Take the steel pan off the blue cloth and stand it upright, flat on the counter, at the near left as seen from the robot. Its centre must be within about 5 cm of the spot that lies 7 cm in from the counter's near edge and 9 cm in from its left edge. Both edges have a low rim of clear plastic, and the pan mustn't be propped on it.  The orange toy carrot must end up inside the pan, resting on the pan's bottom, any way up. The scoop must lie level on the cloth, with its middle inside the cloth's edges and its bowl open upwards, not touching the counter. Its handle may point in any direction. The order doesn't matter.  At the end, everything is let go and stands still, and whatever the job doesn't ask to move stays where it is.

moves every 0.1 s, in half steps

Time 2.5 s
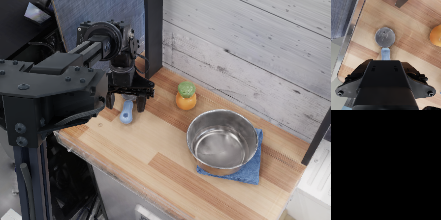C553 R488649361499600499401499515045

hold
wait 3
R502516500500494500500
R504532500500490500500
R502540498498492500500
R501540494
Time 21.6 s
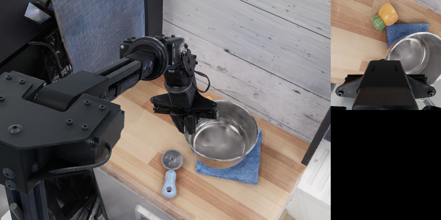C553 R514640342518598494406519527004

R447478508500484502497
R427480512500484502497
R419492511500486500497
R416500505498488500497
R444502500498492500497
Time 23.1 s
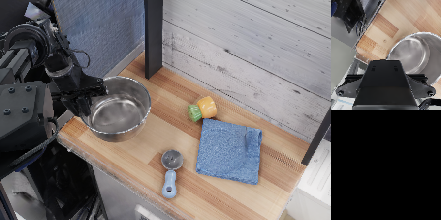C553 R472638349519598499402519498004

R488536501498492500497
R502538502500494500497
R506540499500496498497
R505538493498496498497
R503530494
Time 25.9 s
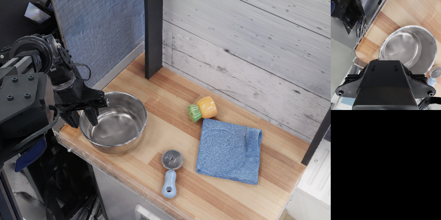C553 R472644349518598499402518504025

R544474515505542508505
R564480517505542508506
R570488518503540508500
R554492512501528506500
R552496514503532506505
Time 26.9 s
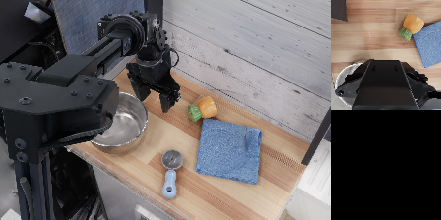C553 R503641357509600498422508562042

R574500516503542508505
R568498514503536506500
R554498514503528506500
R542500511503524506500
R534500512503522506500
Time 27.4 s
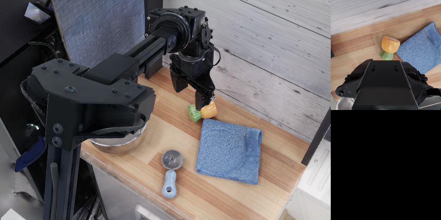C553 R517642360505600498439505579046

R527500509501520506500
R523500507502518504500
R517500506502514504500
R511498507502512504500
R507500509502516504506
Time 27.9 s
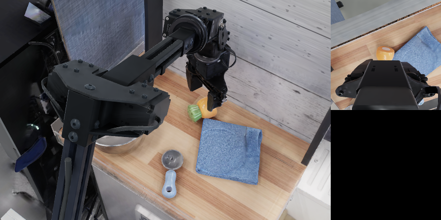C553 R522643361504600499448503586047

R507502507503520506506
R507504505503520506500
R507504505503520506500
R503498506502512504500
R499498506
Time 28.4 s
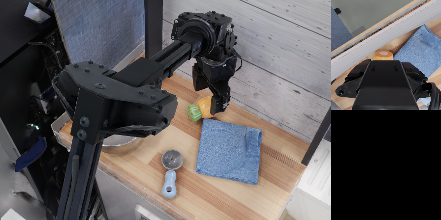C553 R524645361501600499459502591051

R499494506
R497492506
R497492506
R496494504
R498496504
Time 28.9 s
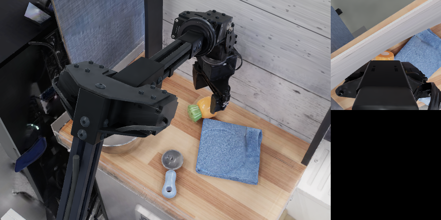C553 R524645361501600500460501591051

hold
hold
hold
hold
R500514500
R500530500
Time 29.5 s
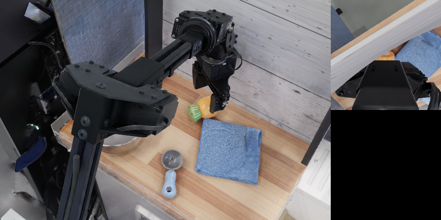C553 R524646362500600499460501592051

R500538500
R500540500
R500538496
R498538496
R498526496500500500474
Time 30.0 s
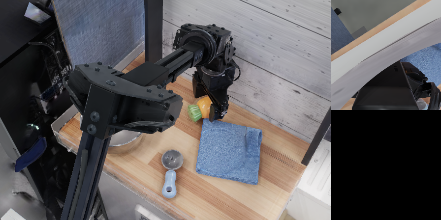C553 R524653362500600500460500592046

R498514496500500500474
R498506498500500500486
R498504500500500500490
R500504500500500500490
R500506498500500500490
R498484498
R498462498
R494454499
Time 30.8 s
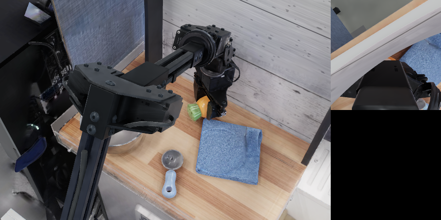C553 R524651362500600499460501592037

R494452499
R496470500
R498486500
R498492500
R498494500
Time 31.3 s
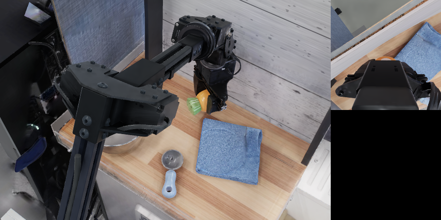C553 R524647361500600499461500592037

R500494500
R500494500
R500494502
R500496502
hold
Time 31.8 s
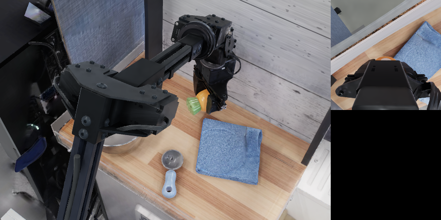C553 R524647361500600499461501592037

hold
R488480497500488500490
R475464493500478500490
R452462489502476500490
R433472481498478500490
R430482482498478500490
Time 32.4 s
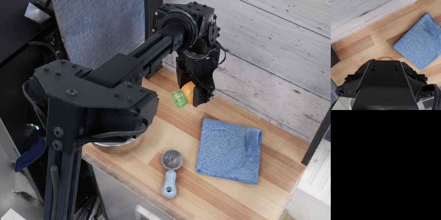C553 R515639359500600500450500586037

R428484482500478500490
R427486480500478500490
R428488482500478500490
R426488484502476500490
R424490482502476500490
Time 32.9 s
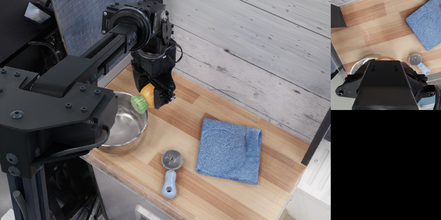C553 R498635354499600498436501577037

R430492484502478500490
R434506485502474500490
R436522483502470500490
R452546487500468500490
R473556491500472500490
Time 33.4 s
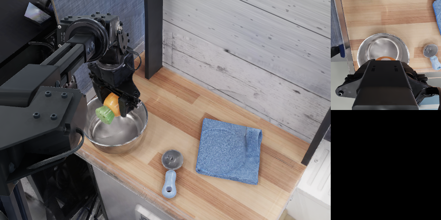C553 R485638352500600501421500561037

R487548495498482500490
R493544493496488500490
R496542496498490500490
R497540494498492500490
R496534496500492500490
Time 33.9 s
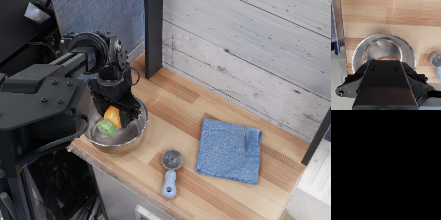C553 R484646352501600500416500554037

R495528494498492500490
R495524494
R498524496
R497526494
R497524494
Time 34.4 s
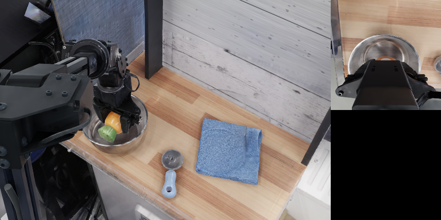C553 R484650352501600500415501552037

R497520494
R497514494500498502516
R497510494500498502516
R498508496500498500511
R498508496
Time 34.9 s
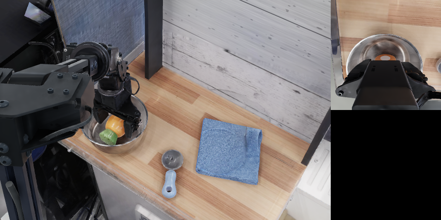C553 R484651351500600500414500552051

R498508496
R498506496
hold
hold
hold
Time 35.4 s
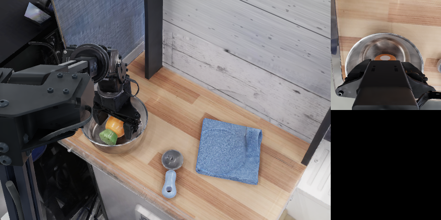C553 R484652351500600500414500551051

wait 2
R500476500498498500500
R500450500500496500500
R511442491500488500500
R522442483504480500500
R538462465502482500500
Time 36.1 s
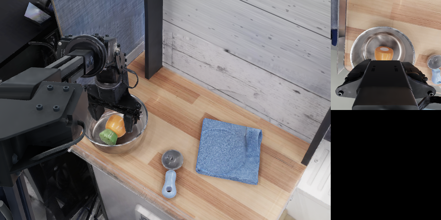C553 R485644348500600500408500539051

R553476452502486500500
R552490446498492500500
R552494448500494500493
R554500446500490500493
R554502446502492500500
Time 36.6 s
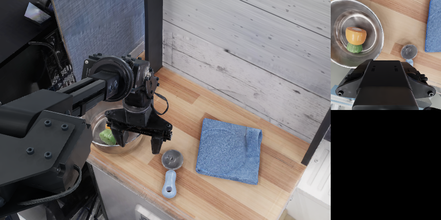C553 R496643335500600498403500526045

R537498468
R529502473502500500500
R529506473502494500500
R529508471500496500500
R528506477500498500500
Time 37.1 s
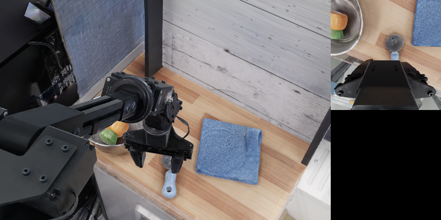C553 R503645328499600498402500519045

R520504482
R517506486502500500500
R511508491502496500500
R509510493502496500500
R509510493500496500500
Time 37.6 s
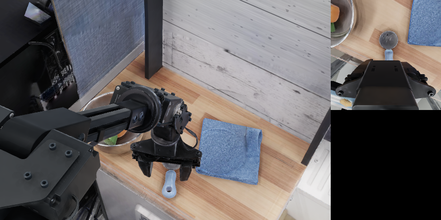C553 R505647326500600500401500514045

R507510493
R508512495500498500500
R506508495
R504502498
hold
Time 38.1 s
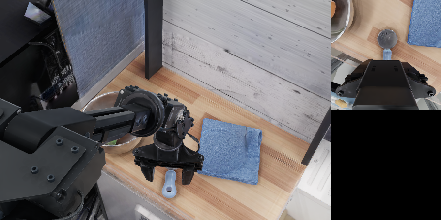C553 R506648325500600500401500512045

R504500498
hold
hold
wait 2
R500516498
R500534498
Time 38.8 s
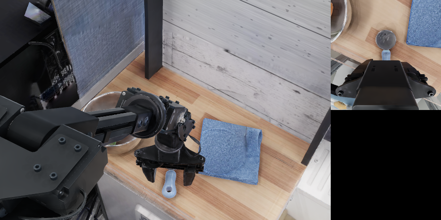C553 R507650325500600501401500513045

R498540496
R498538496
R500522498500498500463
R500508498498498500463
R500500500500500500477
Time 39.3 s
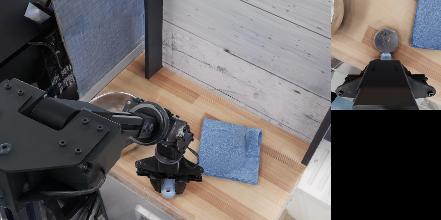C553 R506656324500600500401500512022

R500498502500500500487
R500498502500500500487
R500498502500500500487
R500482500
R502462502
R504456504
R509456509
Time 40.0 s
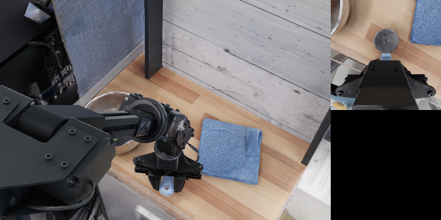C553 R506652324498600498401499513022

R509472509
R507486505
R502494504
R504494502
R504494502
R504494502
R502494504
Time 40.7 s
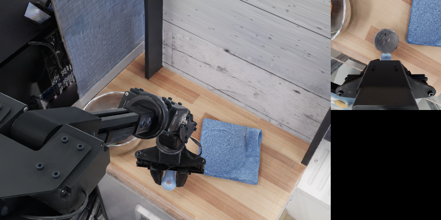C553 R507649324499600500401499513022

R500496502
hold
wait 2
R522500514
R545500521
R562500529
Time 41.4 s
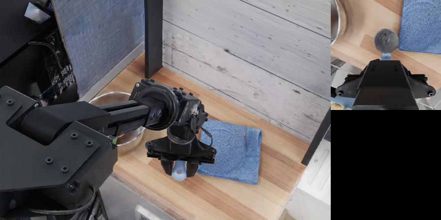C553 R512648328500600501401500513022

R565506527
R557506524
R553508520
R547510521
R542510519
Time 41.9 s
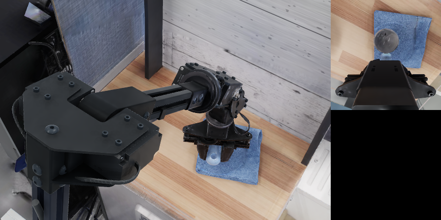C553 R525648335500600501401500513022

R529510511
R521514506
R515520504
R513520505
R510518503
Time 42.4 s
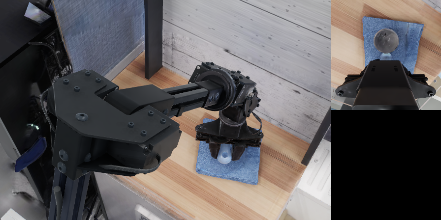C553 R530651337499600500401499514022

R508516503
R504518500
R502520500
R502518502
R502514500502500500514
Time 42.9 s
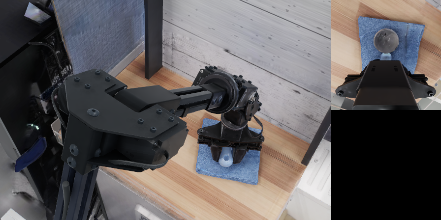C553 R530654337499600500401499514023

R502508500500498500514
R500506498500500500511
R498506498
R500504500
R500506498
R498504500
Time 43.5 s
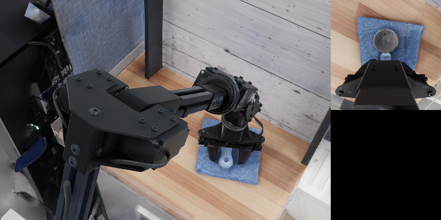C553 R531654337499600500401499513035

hold
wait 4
R498474498
R498446498
R491424491500500500510
R487412487502500498510
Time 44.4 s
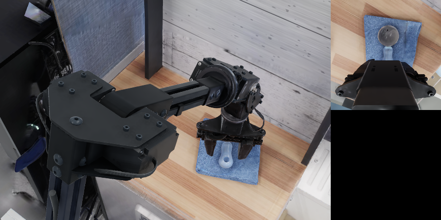C553 R529645336498600500401498513042

R484428486502500498513
R484444486500500498508
R489470489
R493490493
R493500493
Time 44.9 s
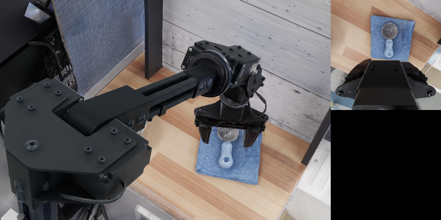C553 R528636334500600502401500513051

R495500492
R495500494
R493500495
R496498496
hold
hold
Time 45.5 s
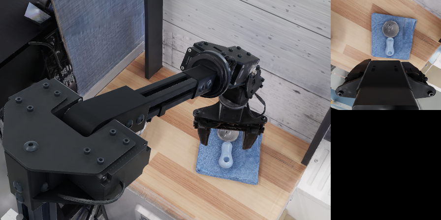C553 R528636334500600501401500512051

hold
hold
hold
hold
hold
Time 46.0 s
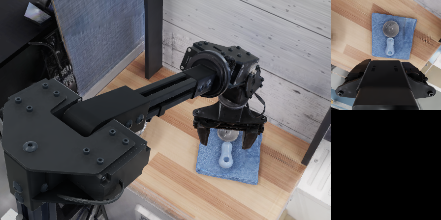C553 R528636334500600501401500512051

hold
hold
hold
hold
hold
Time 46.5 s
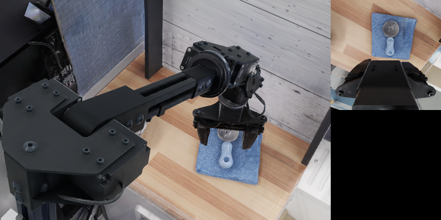C553 R528636334500600501401500512051

done
